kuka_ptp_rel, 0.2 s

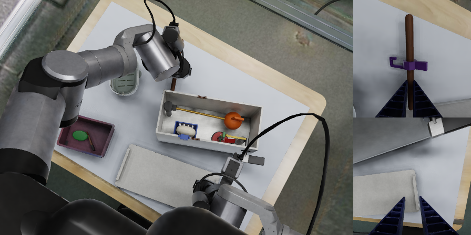R joints -46 -32 84 -114 -25 81 2, 206 -42 97, 24 8 -97, 9 -99 -6, 29. L joints -54 37 -72 -49 71 42 40, 453 227 37, 24 -7 -97, 34 -93 15, 12. Camera 149 44 1125, 17 10 -98, 50 -86 0

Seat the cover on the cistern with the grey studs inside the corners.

R: PTP_REL {A1 0.50, A2 1.11, A3 2.41, A4 0.96, A5 2.33, A6 -0.02, A7 -0.47}
R: GRIP(29.5)
L: PTP_REL {A1 -0.06, A2 -1.41, A3 0.10, A4 2.12, A5 0.40, A6 -0.41, A7 1.00}
L: GRIP(4.6)
